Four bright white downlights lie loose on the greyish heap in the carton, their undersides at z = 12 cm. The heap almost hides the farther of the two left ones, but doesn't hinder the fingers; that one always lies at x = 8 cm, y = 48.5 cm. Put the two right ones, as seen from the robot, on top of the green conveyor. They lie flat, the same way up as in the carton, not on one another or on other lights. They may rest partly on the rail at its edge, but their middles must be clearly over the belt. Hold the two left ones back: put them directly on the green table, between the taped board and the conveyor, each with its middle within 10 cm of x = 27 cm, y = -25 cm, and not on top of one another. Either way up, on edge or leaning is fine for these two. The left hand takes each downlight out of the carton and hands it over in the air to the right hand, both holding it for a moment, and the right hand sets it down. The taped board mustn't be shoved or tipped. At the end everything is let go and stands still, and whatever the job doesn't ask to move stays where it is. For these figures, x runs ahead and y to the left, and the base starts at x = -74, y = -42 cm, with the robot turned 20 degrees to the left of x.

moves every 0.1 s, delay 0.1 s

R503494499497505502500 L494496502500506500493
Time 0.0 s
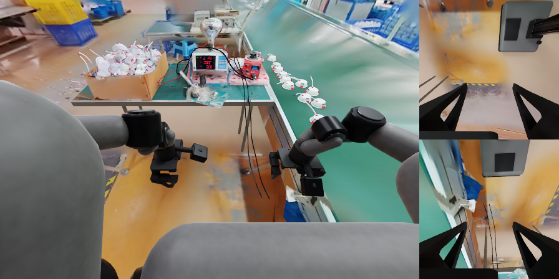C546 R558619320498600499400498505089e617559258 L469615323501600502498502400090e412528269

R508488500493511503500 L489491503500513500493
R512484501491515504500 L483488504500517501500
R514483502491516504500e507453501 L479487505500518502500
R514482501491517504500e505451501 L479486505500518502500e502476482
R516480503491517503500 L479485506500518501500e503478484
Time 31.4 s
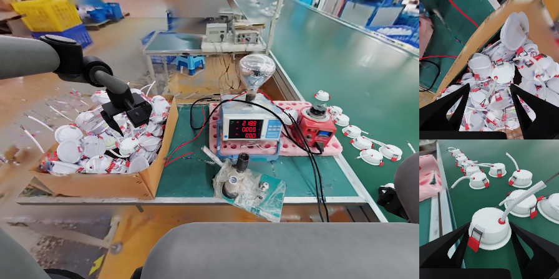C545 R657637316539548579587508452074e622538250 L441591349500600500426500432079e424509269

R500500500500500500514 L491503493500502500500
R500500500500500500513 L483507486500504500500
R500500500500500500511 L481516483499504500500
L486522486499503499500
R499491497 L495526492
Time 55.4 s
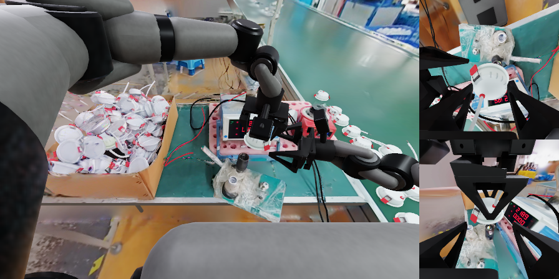C545 R543587330408515535535500594088e622528252 L535584334500600500407500536067e460514300

R486498505
R490498505
R492498504
R492498503
R493498503
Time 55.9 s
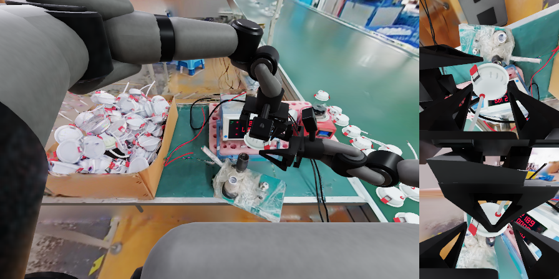C545 R537587331407515535535500594088e622531254 L535584334500600500407500536067e460514300

R494498503
R495498504
R494498503
R495497503
R497498502501501501465
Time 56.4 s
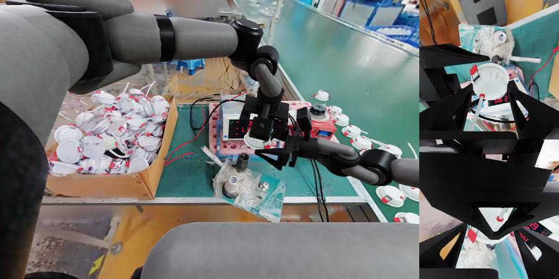C545 R534587332407514535535501594088e622533255 L535584334500600500407500536067e460514300

R499498502501501501466
R499498502501501501479
R499498501500500501480
R499498501500500501480
R499498501501501501480
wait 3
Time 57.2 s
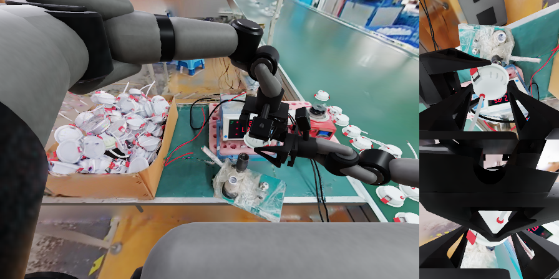C545 R534587332408514535536500593075e622534255 L535584334500600500407500536067e460514300

hold
L500500499499500500514
L500500499499500500513
L500500500500500500511
hold
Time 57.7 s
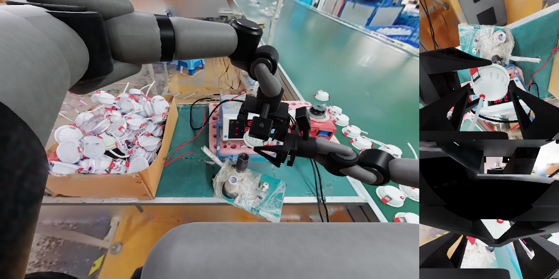C545 R534586332408513536536500593075e622534255 L535584334500600500407500536078e460514300

hold
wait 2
L500494500
L500488500
L499481501
L499475501
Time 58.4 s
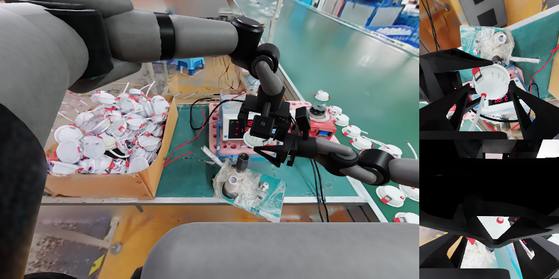C545 R534586332408513536536500593075e622534255 L535582333500600499407500536078e460513300

R510503497 L486478506501498500508
R520504494 L475484509501497500508
R528507494498503498490 L465492509500493500505
R533510497497507497490 L463497507500490500500e479487484
R533509497497509498490 L464499506500489500500e479488482
